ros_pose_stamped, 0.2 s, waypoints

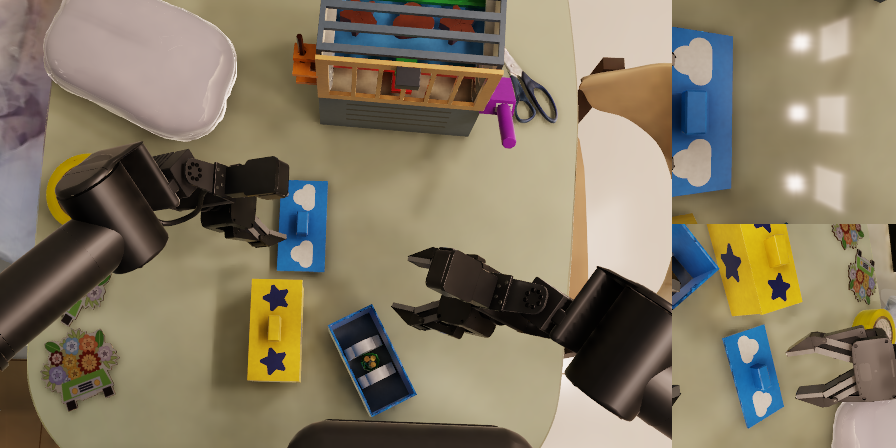R 315 -42 173, 21 67 -71, 96 -28 3, 56. L 419 144 76, 1 -57 -82, -100 -2 1, 56. Camera 163 45 1168, 22 1 -97, 5 -100 0
right_pose: {position: {x: 0.3147, y: -0.0422, z: 0.1727}, orientation: {x: -0.735, y: -0.560, z: -0.313, w: 0.219}}
right_gripper: {position: 0.0559}
left_pose: {position: {x: 0.4189, y: 0.1439, z: 0.0764}, orientation: {x: 0.682, y: -0.666, z: 0.214, w: 0.213}}
left_gripper: {position: 0.0557}

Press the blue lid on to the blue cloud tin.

right_pose: {position: {x: 0.3151, y: -0.0457, z: 0.1707}, orientation: {x: -0.737, y: -0.558, z: -0.312, w: 0.218}}
right_gripper: {position: 0.0564}
left_pose: {position: {x: 0.4190, y: 0.1422, z: 0.0760}, orientation: {x: 0.682, y: -0.666, z: 0.214, w: 0.212}}
left_gripper: {position: 0.0560}
